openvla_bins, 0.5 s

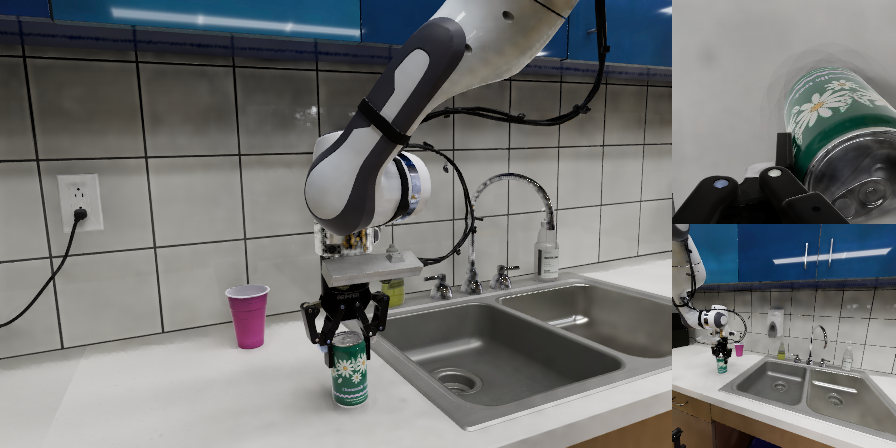R 18 210 674, 3 99 14, -93 8 -35, 59. Camera 373, -4 -99 -14

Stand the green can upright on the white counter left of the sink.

128 128 128 128 129 128 255
